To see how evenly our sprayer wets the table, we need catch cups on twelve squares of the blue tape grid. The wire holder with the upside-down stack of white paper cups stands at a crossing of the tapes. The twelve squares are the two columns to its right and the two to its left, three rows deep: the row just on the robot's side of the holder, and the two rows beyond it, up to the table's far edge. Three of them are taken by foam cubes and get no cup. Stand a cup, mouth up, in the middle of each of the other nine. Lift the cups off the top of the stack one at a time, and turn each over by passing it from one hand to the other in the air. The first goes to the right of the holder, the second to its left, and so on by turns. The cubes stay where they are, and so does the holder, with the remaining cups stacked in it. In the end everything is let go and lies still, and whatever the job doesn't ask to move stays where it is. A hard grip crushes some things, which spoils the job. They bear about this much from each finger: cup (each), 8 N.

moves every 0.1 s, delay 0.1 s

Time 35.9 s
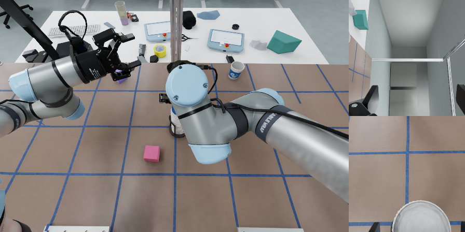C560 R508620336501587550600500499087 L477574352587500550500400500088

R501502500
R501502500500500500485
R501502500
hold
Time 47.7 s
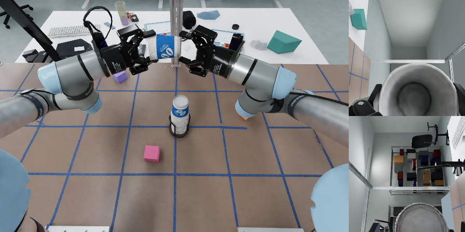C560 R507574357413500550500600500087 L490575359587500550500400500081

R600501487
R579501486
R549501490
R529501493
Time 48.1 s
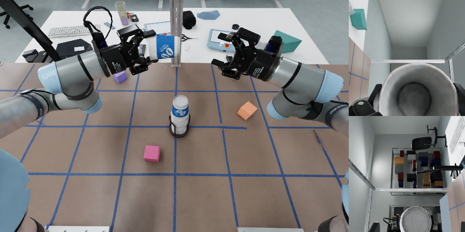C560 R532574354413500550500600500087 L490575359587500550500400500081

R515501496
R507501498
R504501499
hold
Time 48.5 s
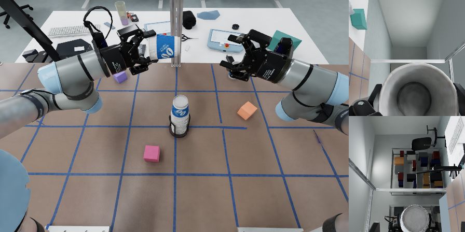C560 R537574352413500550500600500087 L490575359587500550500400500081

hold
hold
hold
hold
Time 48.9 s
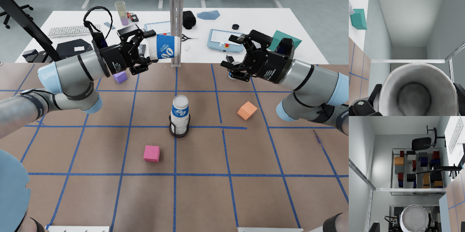C560 R538574352413500550500600500087 L490575359587500550500400500081

hold
L500501504500499501500
L499503517501497502500
L497508535501493504500
L494516558501490508500
L492527580500486512500
L490539599500483517500
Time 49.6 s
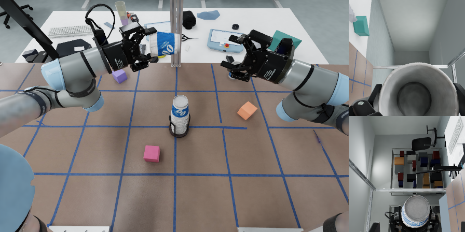C560 R538574352413500550500600500087 L490577368583503555504400500081

L488554613499481522500
L487569620498480529500
L489559593497484524500
L488571592496485529500
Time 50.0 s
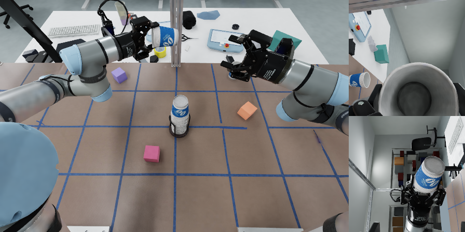C560 R538574352413500550500600500087 L488588392573515566519402501081

L487584589494487535500
L485600590492488543500
L488583569493492535500
L487592563491495540500
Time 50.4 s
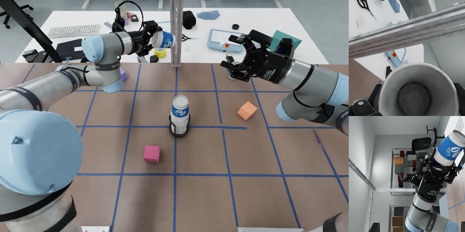C560 R538574352413500550500600500087 L485609417555539574549413510081

L485598553488498544500
L483606547486501550500
L481610537483505554500
L480606525482508554500
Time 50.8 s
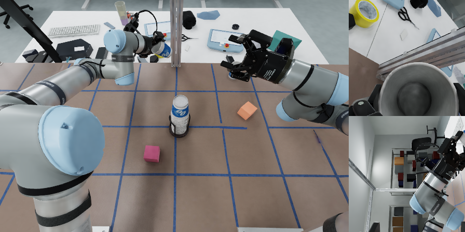C560 R538574352413500550500600500087 L482629428538559571573433516081

L480597514481511552500
L481584505481513547500
L483569499483513541500
L486554496485512533500
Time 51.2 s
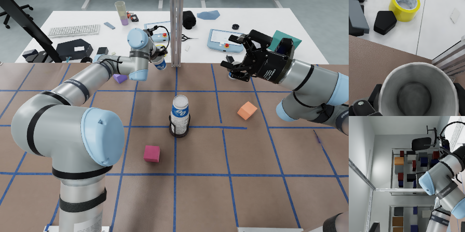C560 R538574352413500550500600500087 L478653433512580559595473517081

L489538496489509524500
L493524497493506516500
L496514498496504509500
L498508499498502505500
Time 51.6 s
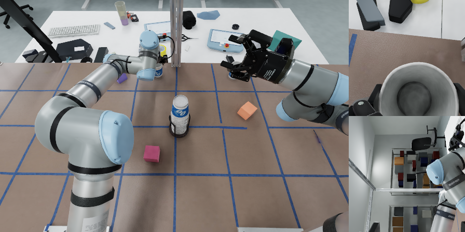C560 R538574352413500550500600500087 L475663432497586551600498510081

L499505499
L500504499
L500503500
hold
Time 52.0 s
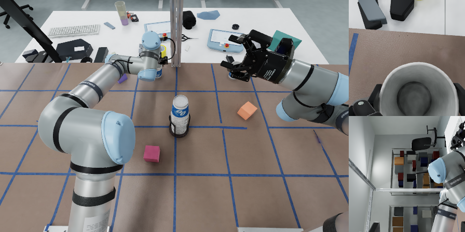C560 R538574352413500550500600500087 L474664432496586550600500509081

hold
hold
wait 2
L500499500500500500508
L500499500500500500508
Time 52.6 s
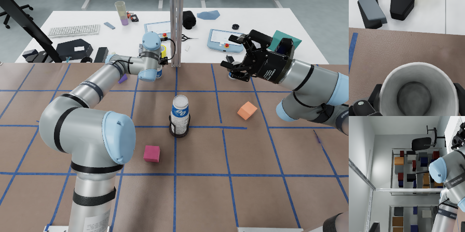C560 R538574352413500550500600500087 L474665432495587550600500509081

L500499500500500500508
L500499500500500500508
hold
hold
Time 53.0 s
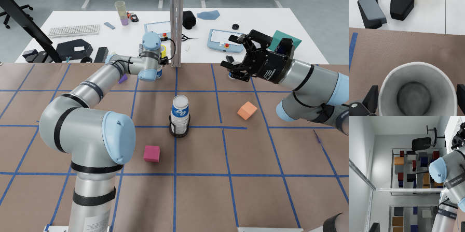C560 R538574352413500550500600500087 L474665432495587550600500509088

hold
L500481500
L500447500
L499429499
L500435499
L500453499
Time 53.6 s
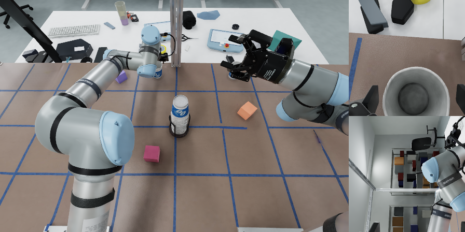C560 R538574352413500550500600500087 L474656432495587550600500509088

L500472499
L500485499
L500492499
L500495500
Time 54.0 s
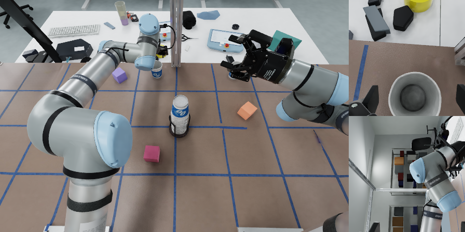C560 R538574352413500550500600500087 L474648432495587550600500509088

L500497500
hold
hold
hold
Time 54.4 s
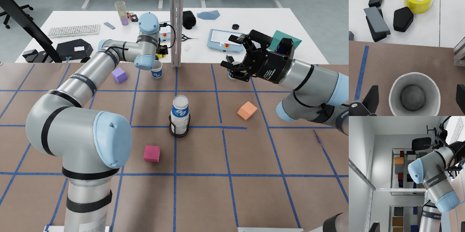C560 R538574352413500550500600500087 L474647432495587550600500509088

L504498496
L514489485
L529477468499501500500
L545462445
L559449421499503500500
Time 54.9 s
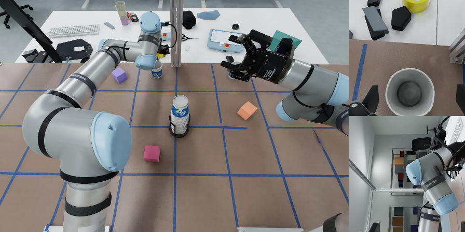C560 R538574352413500550500600500087 L477644429496587550600500508088

L568440396499503500500
L555452413
L555450396500503500500
L553451380500504500500
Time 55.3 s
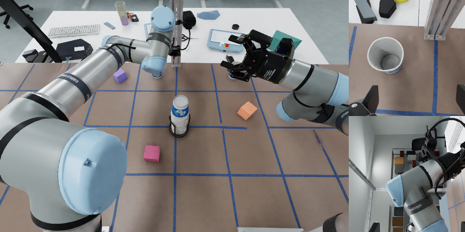C560 R538574352413500550500600500087 L492631408497587549600500506088

L541462401
L539461384500503500500
L533465372500503500500
L524474396
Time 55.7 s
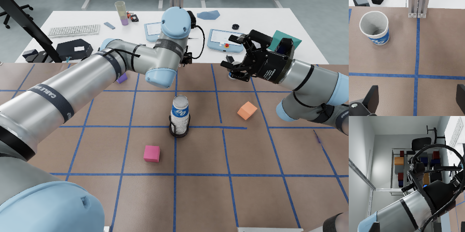C560 R538574352413500550500600500087 L502620382498587550600500503088

L520476386500503500500
L514481385500503500500
L509485385500503500500
L505489395
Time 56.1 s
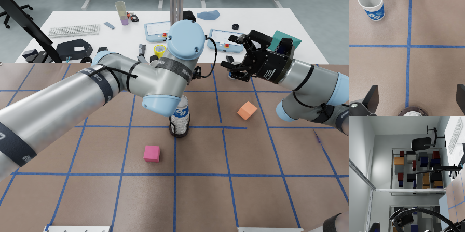C560 R538574352413500550500600500087 L508613350500587550600500501088

L502494418
L500498446
L499500468
L499501484
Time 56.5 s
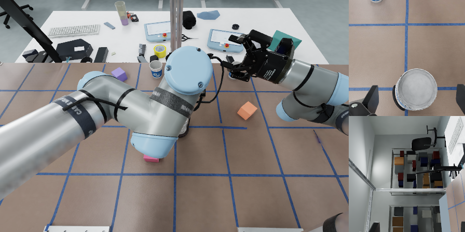C560 R538574352413500550500600500087 L508611332500587550600500499088

L499502492
L500502496
L500502498
hold
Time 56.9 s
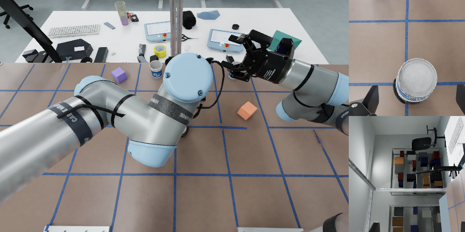C560 R538574352413500550500600500087 L507611330500587550600500499088

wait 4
L501514507
L503541518
L503556523
L502550520
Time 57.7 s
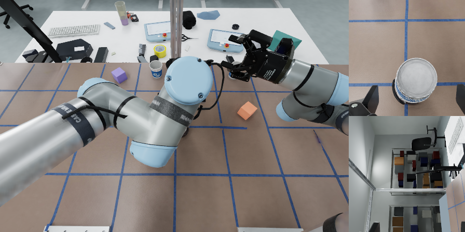C560 R538574352413500550500600500087 L508614331500587550600500499088

L501537514
L500522508
L499512504
L499506502
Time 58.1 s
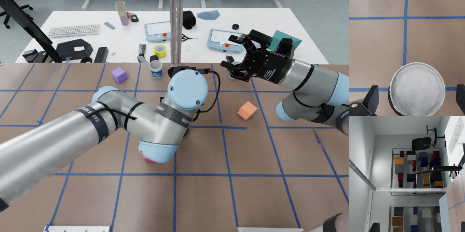C560 R538574352413500550500600500087 L509624335500587550600500499088

L499503501
L499502501
hold
hold
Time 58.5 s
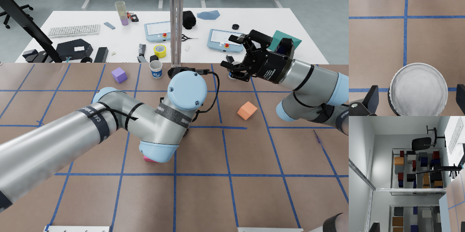C560 R538574352413500550500600500087 L508625335500587550600500499088

hold
hold
L501500500500501500474
L501500500500501500474
L500500500500501500474
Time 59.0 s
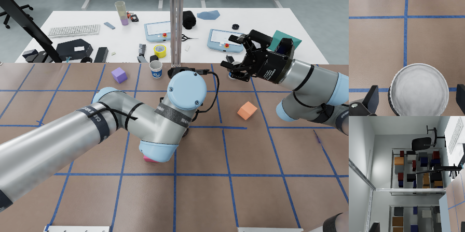C560 R538574352413500550500600500087 L508625335500587550600500499088

hold
L500500500500500500487
hold
hold
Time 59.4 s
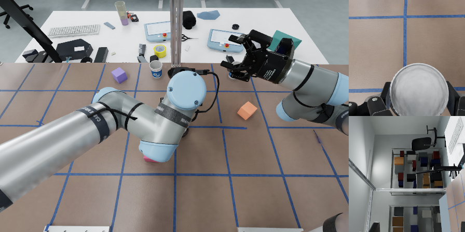C560 R538574352413500550500600500087 L508625335501587550600500498062

L500501500
hold
L500503500
L500504500
L500505500
L500505500
L500505499
L500505499
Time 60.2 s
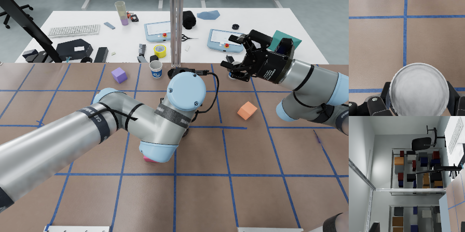C560 R538574352413500550500600500087 L508626336501587550600500499062

L500504499
L500504499
L500503499
L500503499
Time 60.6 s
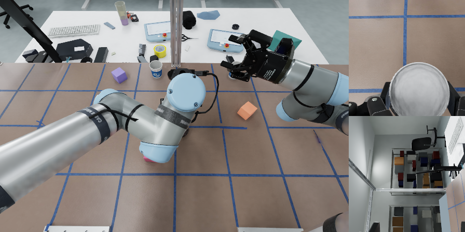C560 R538574352413500550500600500087 L508627336501587550600500499062

L500502500
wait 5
L501484500
L500448499
L498412496
L497399494
L497416494
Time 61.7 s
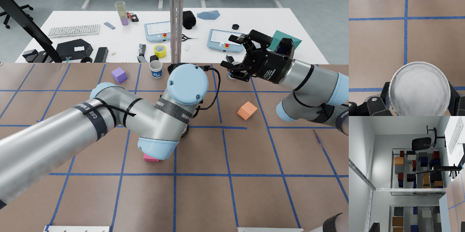C560 R538574352413500550500600500087 L508615335500587549600500499063

L497442494
L498466496
L499481498
L500488499
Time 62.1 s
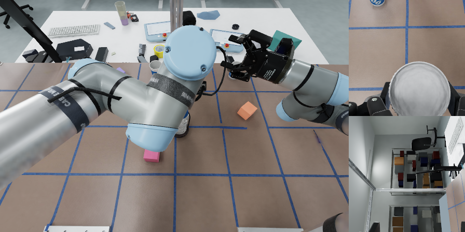C560 R538574352413500550500600500087 L507603334500587549600500499063

L500492500
L500494500
L500496500
hold
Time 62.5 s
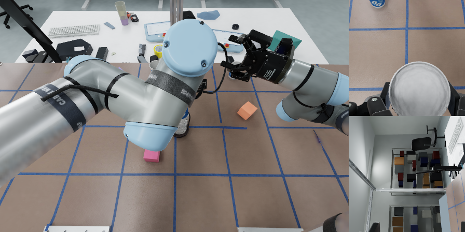C560 R538574352413500550500600500087 L507601334501587549600500499063

hold
hold
L500502500
L500502500
L500502500
L500502500
L500502500
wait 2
L501501502500499499500
L504502506501498496500
L509502513502496490500
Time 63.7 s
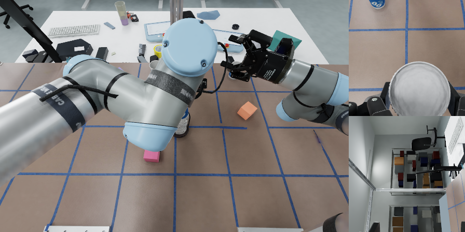C560 R538574352413500550500600500087 L507601334501587550600500499063

L515501521504494484500
L520500531505491477500
L525497539506489470500
L528493545507488464500
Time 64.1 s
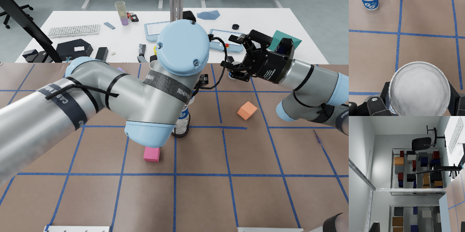C560 R538574352413500550500600500087 L511601338509585552599488503063

L529488550507487459500
L529482553508488455500
L527475553508489452500
L523469551508491450500
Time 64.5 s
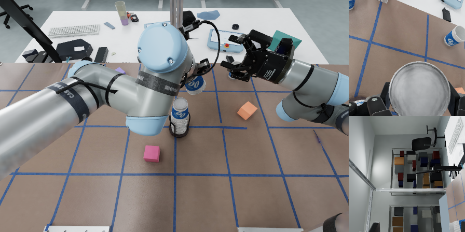C560 R538574352413500550500600500087 L518599349529576558589456512063

L519464546508494449500
L513460538507497450500
L507458529507501451500
L501457520507504454500
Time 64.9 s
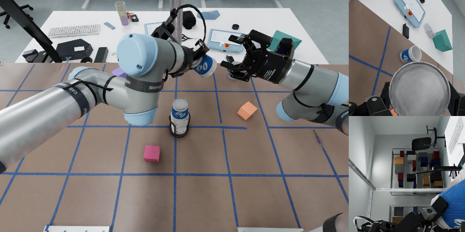C560 R538574352413500550500600500087 L524591361554554565562423513063

L495459510506507458500
L491463500506510462500
L487468492505512466500
L485474485505513471500
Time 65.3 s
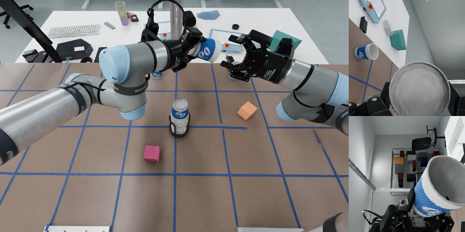C560 R538574352413500550500600500087 L524581365572528564530405507063

L484481480505513476500
L484487478504512480500
L486492478503511485500
L488495480502509488500
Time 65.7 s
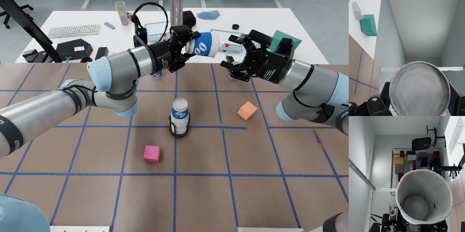C560 R538574352413500550500600500087 L521576361582508556509400502063

L491497485502507492500
L493499490501505495500
L496500495501503497500
L497500498
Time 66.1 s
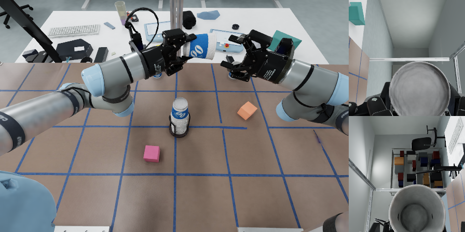C560 R538574352413500550500600500087 L518575356586500551500400500063

hold
hold
hold
hold
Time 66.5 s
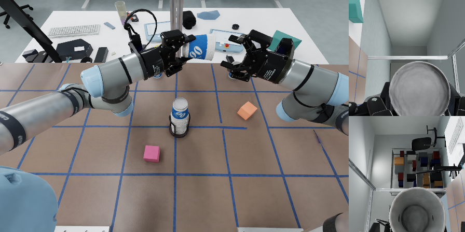C560 R538574352413500550500600500087 L518575356587500550500400500063

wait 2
R487499508
R462500522
R448500528
R454501525
R466501517
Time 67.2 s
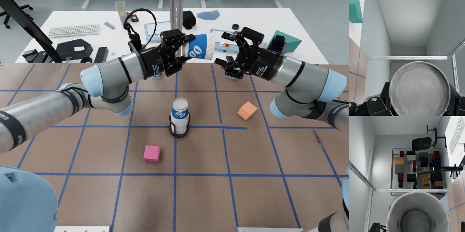C560 R530574357413500550500600500087 L518575356587500550500400500063

R480501510
R490501505
R495500503
R498500501
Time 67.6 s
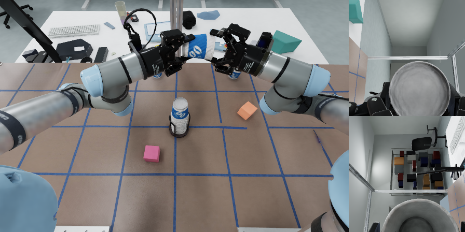C560 R525574359413500550500600500087 L518575357587500550500400500063

hold
hold
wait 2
R500500500500500500492
R500500500500500500492
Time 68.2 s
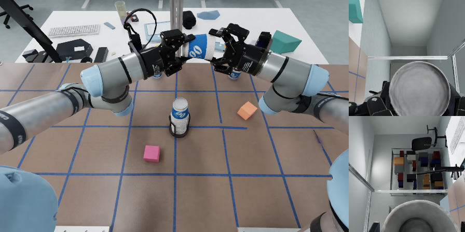C560 R525574360413500550500600500087 L518575356587500550500400500063

R500500500500500500492
hold
hold
hold
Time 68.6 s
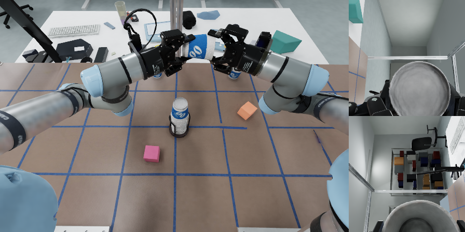C560 R525574360413500550500600500080 L518575356587500550500400500063

hold
L500500499500500500526
L500500499500500500526
L500500499500500500526
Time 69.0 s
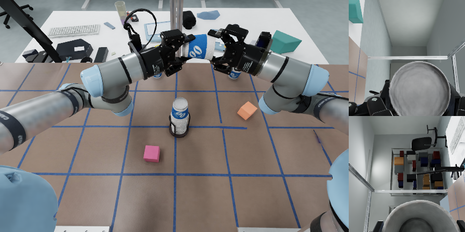C560 R525574360413500550500600500080 L518575356587500550500400500063

L500500500500500500526
L500500500500500500513
hold
hold
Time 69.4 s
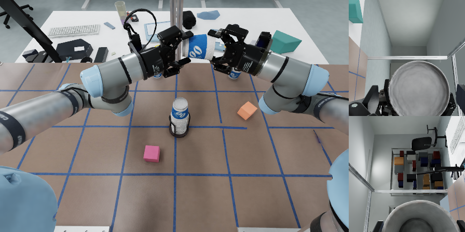C560 R525574360413500550500600500080 L518575356587500550500400500088

hold
L487500501
L455499501
L415499497
L382498490
L399499490
L398499483
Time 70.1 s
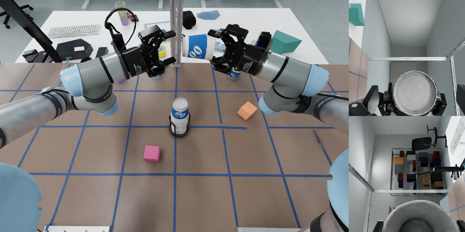C560 R525574360413500550500600500080 L498574356587500550500400500088

L418500483
L441500486
L462500490
L479500494
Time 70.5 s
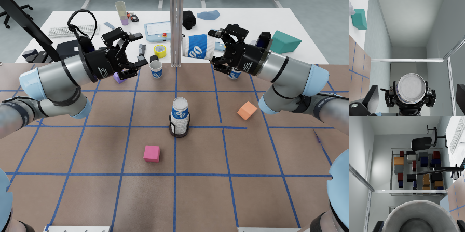C560 R525574360413500550500600500080 L480574353587500550500400500088

L489500497
L495500499
hold
L503500501
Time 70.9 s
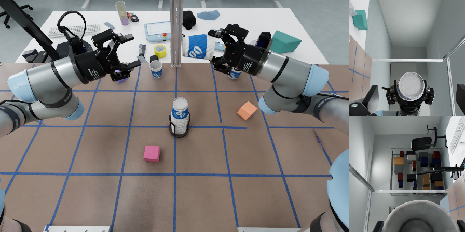C560 R525574360413500550500600500080 L476574352587500550500400500088

L504500502
L504500502
L504500501
L503500501
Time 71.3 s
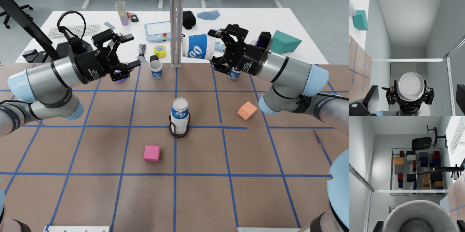C560 R525574360413500550500600500080 L477574352587500550500400500088

hold
hold
hold
hold
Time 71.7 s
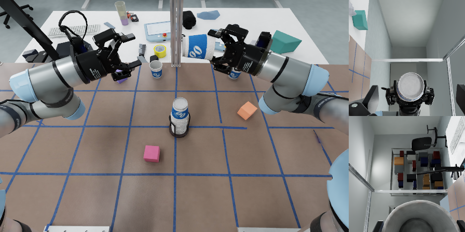C560 R525574360413500550500600500080 L477574352587500550500400500088

hold
R500501504500501500500
R501503515500503499500
R502506532501506497500
R504512553501510495500
R505519574502514491500
R506530592501517487500
